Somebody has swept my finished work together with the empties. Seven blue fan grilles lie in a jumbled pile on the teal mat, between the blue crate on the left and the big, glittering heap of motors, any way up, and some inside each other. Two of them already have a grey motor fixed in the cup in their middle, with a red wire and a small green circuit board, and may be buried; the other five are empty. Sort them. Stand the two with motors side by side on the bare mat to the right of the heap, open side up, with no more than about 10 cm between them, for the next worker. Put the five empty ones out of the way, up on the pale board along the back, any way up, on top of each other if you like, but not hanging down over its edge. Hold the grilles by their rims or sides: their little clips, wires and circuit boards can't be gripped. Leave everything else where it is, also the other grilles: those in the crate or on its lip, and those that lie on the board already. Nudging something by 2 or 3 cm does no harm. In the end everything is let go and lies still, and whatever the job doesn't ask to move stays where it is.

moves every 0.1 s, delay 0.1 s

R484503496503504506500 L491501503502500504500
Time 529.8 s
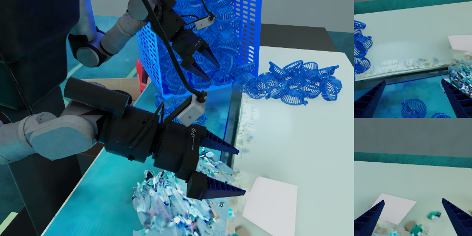C534 R531594348596527493493499400104e401590365 L529598457574559469462500407103e429591494

R468506492506509513500 L481503506503499507500
R462505491507511515500 L479500507503499508500e510495521
R463504491507511514500e496498488 L479501506504500509500e514492527
R463504491507511514500e497496477 L479501506505501508500
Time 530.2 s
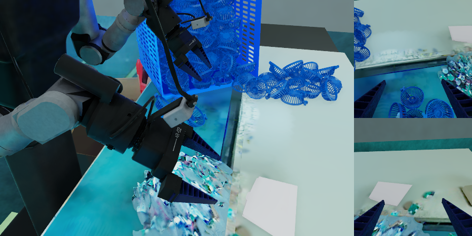C534 R518597345588545485480506402104e400591368 L521600460568568473464499407103e431590498

R463505492505510515500 L478501505504500508500
R465503493506510514500 L479502506504500508500e513492518
R465502491507510514500e509494479 L479501505504500508500e515490523
R465503491507510514500e509492472 L488501504503500504500
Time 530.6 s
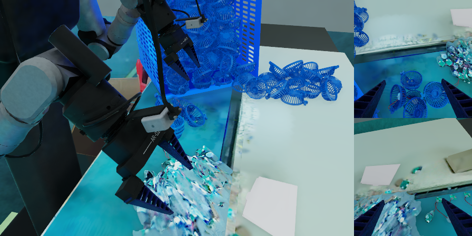C534 R502601341572565478464509407104e402589361 L512601462558578477464500407103e436588504

R464503490506510514500 L497499500
R464504492507510514500 Le505492517
R464504491507510514500e489445400 Le507489522
R475503490501505510500e491456431
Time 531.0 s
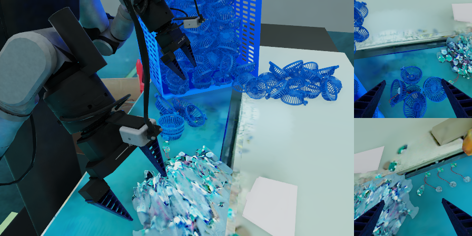C534 R488603338554581478448512416104e404584346 L510600463557579478465500406103e439585509

R490501494498501505500e498482477
hold
hold
hold
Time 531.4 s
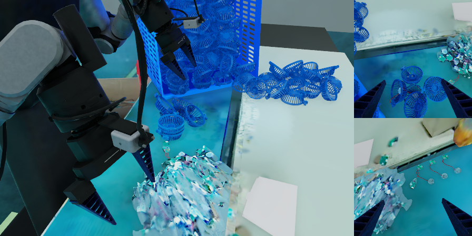C534 R483604336548584476445508417104e402574331 L510600463557579479464501407103e439585511

hold
hold
hold
hold
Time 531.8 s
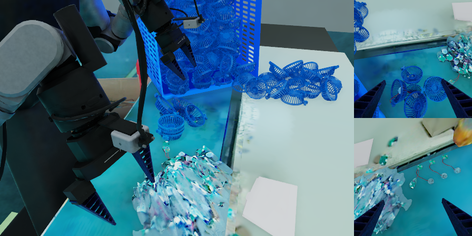C534 R483604336548584476445507417104e402574331 L510600463557579479464501407103e439584512

L499509501497493503500
L497518503495487506500
L491525505494485508500e487502503
L486527507494484508500e482501508
L476533512495485507500
